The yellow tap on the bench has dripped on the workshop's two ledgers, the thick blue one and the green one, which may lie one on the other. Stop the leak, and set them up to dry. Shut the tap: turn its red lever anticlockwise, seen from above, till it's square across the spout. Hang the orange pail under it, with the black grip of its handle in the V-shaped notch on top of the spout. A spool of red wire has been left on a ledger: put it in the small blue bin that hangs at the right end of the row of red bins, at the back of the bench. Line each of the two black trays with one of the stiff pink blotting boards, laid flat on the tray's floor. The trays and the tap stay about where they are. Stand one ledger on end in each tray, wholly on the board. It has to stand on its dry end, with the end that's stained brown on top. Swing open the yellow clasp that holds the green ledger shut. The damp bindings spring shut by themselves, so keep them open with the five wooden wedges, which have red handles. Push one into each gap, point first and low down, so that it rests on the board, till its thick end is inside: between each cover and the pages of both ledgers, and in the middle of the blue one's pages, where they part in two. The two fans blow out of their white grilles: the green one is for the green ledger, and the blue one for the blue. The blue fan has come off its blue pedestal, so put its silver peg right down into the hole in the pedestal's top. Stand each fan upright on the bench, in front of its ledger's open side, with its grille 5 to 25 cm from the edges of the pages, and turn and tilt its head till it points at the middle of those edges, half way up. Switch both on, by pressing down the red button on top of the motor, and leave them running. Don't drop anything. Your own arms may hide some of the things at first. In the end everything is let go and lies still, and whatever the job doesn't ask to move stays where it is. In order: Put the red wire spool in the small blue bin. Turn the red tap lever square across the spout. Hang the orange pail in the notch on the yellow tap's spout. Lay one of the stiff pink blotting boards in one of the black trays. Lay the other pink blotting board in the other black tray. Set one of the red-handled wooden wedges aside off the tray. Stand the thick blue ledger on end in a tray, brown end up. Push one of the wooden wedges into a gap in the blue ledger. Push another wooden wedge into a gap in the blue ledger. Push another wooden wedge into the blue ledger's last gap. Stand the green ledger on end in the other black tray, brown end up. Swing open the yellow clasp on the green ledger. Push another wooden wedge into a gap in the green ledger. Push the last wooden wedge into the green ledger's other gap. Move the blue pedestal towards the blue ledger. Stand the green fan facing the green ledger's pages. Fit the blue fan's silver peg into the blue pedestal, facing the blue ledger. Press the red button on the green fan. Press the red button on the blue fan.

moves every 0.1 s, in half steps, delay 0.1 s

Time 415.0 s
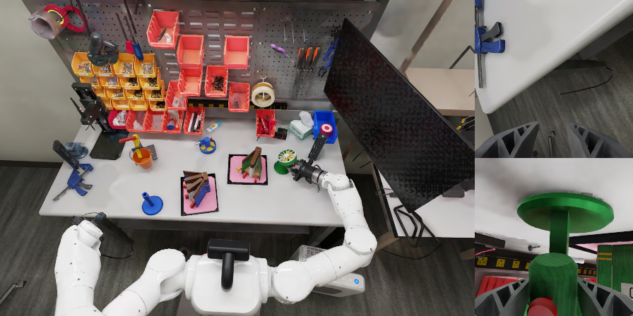C557 R567780425436541565432508427034e606725303 L343761333458582539568557454021e410674238

R500502500500500500467
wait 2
R500500500494500491490
R497500501489500484490
R497498501485500474490
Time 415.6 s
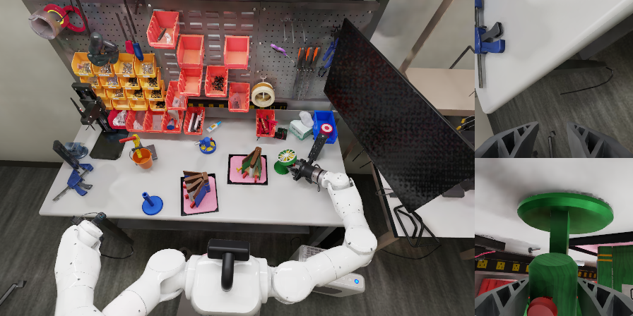C557 R567780425437544564432508427034e606723303 L343761333458582539568557454021e410674238

R496498502483500471490
R494498501481500470490
R496498502481500470490
R496498502481498470490
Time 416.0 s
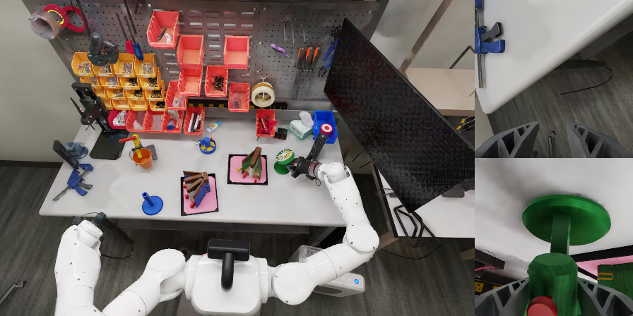C557 R566779425447561558433512427034e605719305 L343761333458582539568557454021e410674238

R494498501481498470490
R493498503481498470490
R493498503481498470490
R493498503481500470490
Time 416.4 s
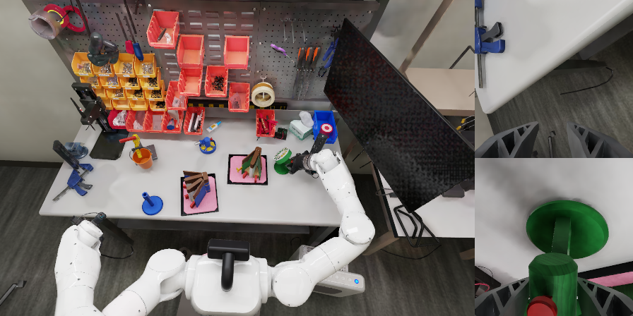C557 R566779426464580547437516424034e600711312 L343761333458582539568557454021e410674238

R493498503481500470490
R493500503480498471490
R496500502480498471490e442476551
R496500502481500470490
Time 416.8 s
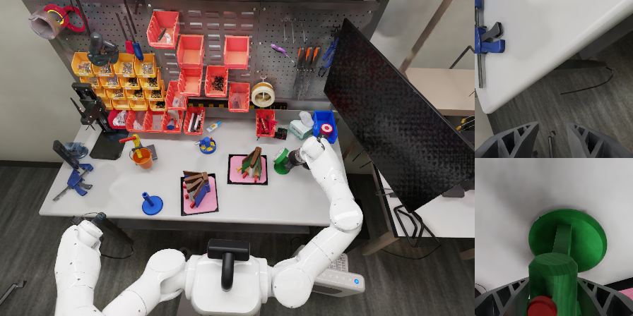C557 R565779427482592535440518422034e590704322 L343761333458582539568557454021e410674238

R493500503481500470490
R493500503481500470490
R493500503480500471490
R495500504484500476490
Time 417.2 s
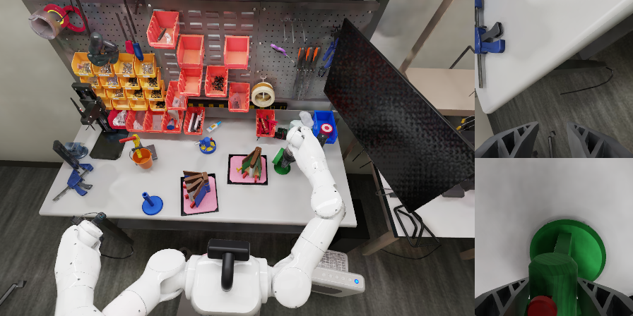C557 R564779427503598521444519419034e576700332 L343761333458582539568557454021e410674238

R498502503487500480490
R501502503493500489490
hold
hold
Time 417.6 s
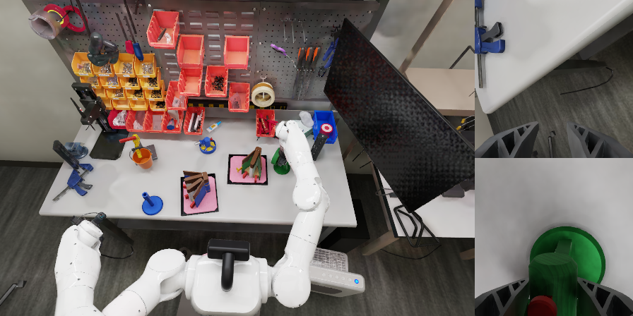C557 R563779427513598514446519418034e564701338 L343761333458582539568557454021e409674238

hold
R503476499 L510498522499500497520
R503450499 L518496547501500494520
R502434501511504509490 L534490582502502489512
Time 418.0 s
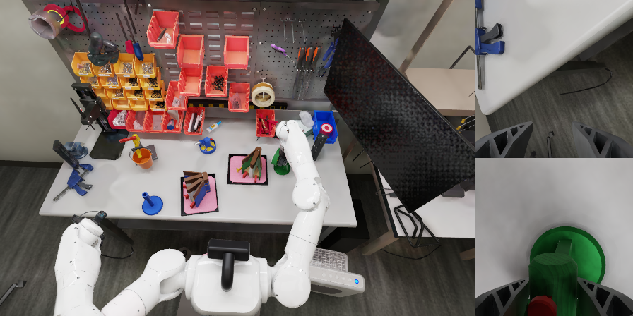C557 R563778426513598513446518418034e565700337 L344761336459582539569556455034e407674240

R503430502521508515490 L543488602503500488500
R505438491528510527490 L553486620504502486500
R498442487534512533490 L555486624502502485500
R499442483536514536490e616498400 L561488622502502485500
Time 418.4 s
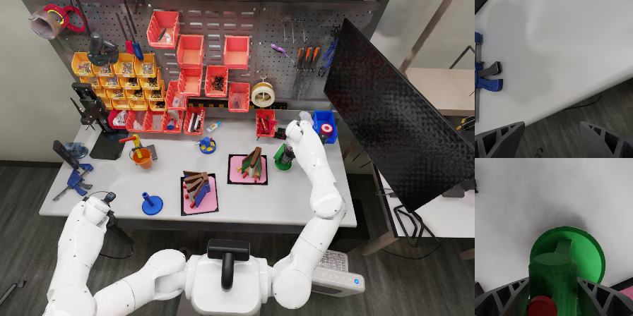C557 R565768426505597524440522423034e576695330 L352760353466585540574551456041e397675250

R493438484536512536490e600512399 L565492620504502486500
R497438482537512535490 L571494617504500486500
R502438485539514536490 L576496613504500486500e477500601
R497438482536516536490 L583500610505502484500e494494602
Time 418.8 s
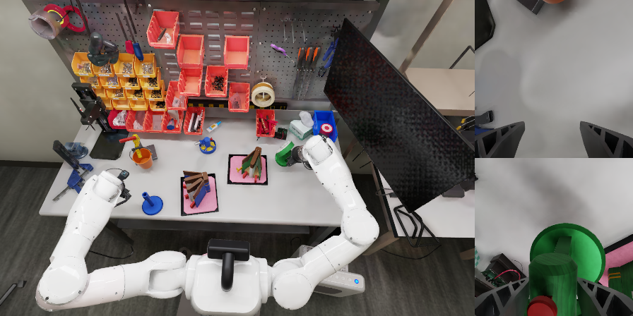C557 R566758422484585550425522438034e599700308 L367758380476587542580542457041e385679271

R494440480535516538490 L581506604501502487500
R483442471529522537490 L588510601501502487500
R479446461522528537490e526540420 L593510600502500485500
R462458455509526531490 L587510587502500485500e537478589
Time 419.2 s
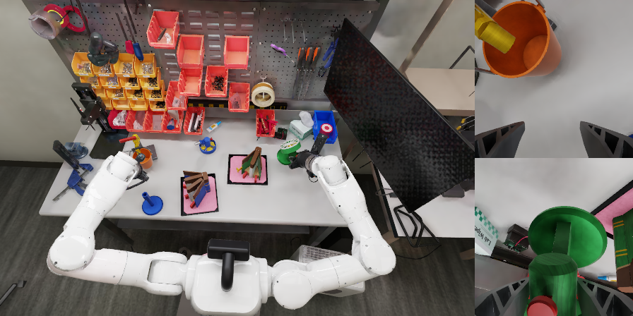C557 R566748417474567570411511456034e609712291 L384759401485588544584535458041e384680290

R462468455499526528490 L579512574501502487500e550464578
R456474457494524522490 L565510566500500493500
R457474459490524520490 L567512563501500491500
R454476460487524518490 L572510563502500489500
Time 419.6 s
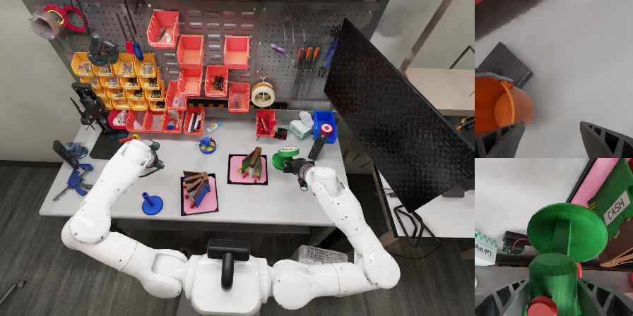C557 R559746408476565572403492475034e611714284 L400761415494589546587527459041e392676306

R453480459483522516490 L573512561502500489500e554486561
R447482453481522516490 L579512563503500488500e560488563
R443484451479524515490 L579514563502500489500
R424486437473518502490 L589520569501500487500
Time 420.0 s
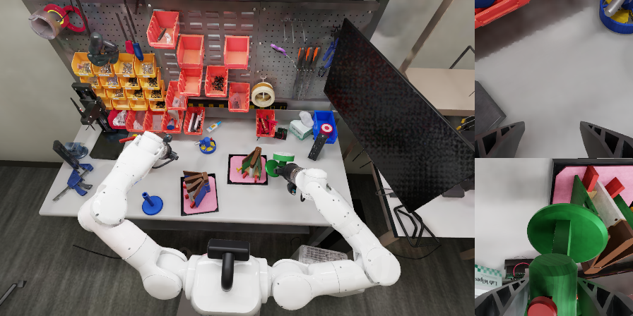C557 R550746398480573565403478496034e609709287 L415762428502588547589520459041e401675319

R405488422468512492490 L604520579503500483500
R391492421467502482490 L609522579503500483500
R394500428467496473490 L607524578503500483500
R406524451464506475490 L603524573503500483500
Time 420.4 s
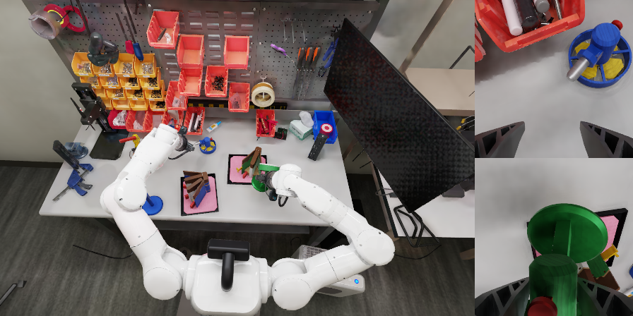C557 R534747383489587547402483508034e602696298 L433766441511587549591511460041e410679331

R416544469462516481490 L597524567503500483500
R428562479460524485490 L576518552504502486500
R432570481460526485490e365458574 L555514536502502489500
R434566485462526486490e364472564 L526508519
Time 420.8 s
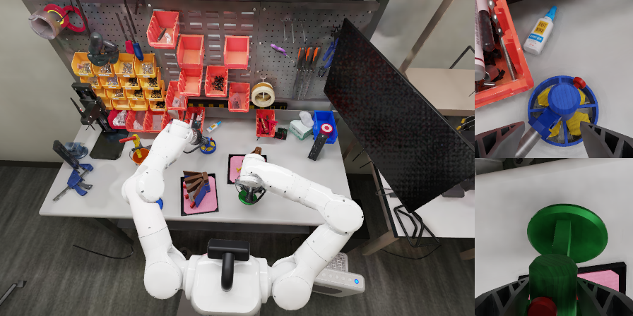C557 R514758373507598517402503522034e577682319 L453770455521583551592501460041e421688342

R441560489466526486490 L510504506
R455544496476520490490 L503500499
R465534495481514493490e424506524
R484514499490508496490e456494506
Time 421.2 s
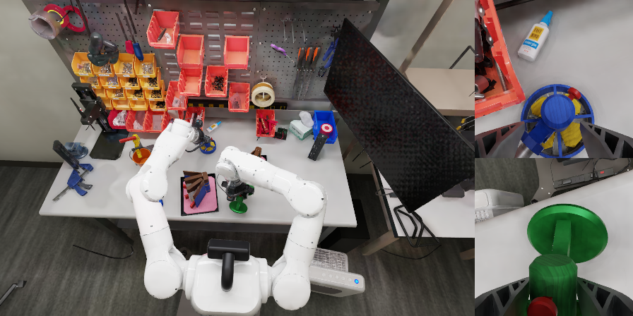C557 R503769370516598492408517534034e555681330 L454770457523583551592500460041e422690343

R495500504
R501494506
R501494503
R499494502
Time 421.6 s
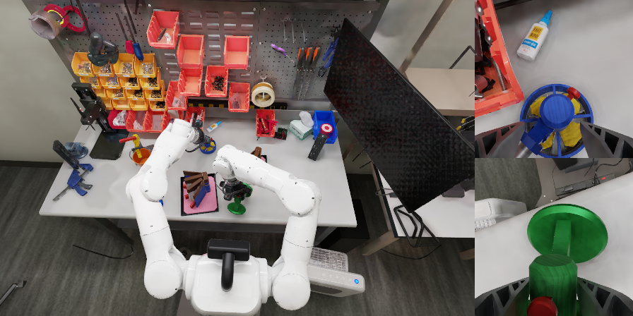C557 R502771370517598489409520536034e550680331 L455770457523583551592500460041e422690343

R499494502
hold
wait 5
R505504508507500497490
R508508517513498494490
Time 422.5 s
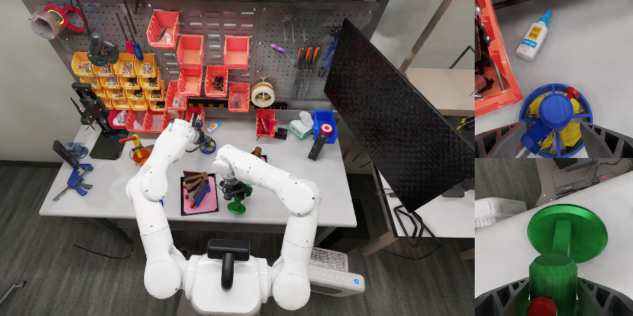C557 R502770370517598490409519536034e550680331 L455770457523583551592500460041e423690343

R511510523517498492490
R514512523518500490490e467462473
R512514519514500492490e463460472
R515514514511500493490
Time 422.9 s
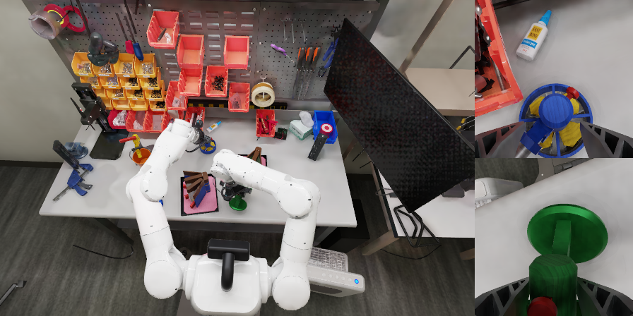C557 R503772375522598502409519538034e547676328 L455770457523583551592500460041e423690344

R511516505504500498490
R503516495498500499490
R498514492492500502490e483494497
R497512489489500503490e480494495
